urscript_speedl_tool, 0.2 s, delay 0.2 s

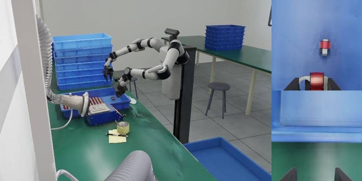R -243 683 2138, 16 91 -39, -93 0 -38, 30. L -138 700 1813, -23 86 45, 89 1 45, 22. Camera 818, 0 34 94, 100 0 0

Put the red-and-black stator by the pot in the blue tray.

speedl(in_tool([0.000, 0.000, 0.000, 0.00, 0.00, 0.00]), a=5) # right
rq_move(168) # right
speedl(in_tool([-0.010, 0.000, 0.182, -0.02, -0.01, 0.07]), a=5) # left
rq_move(220) # left
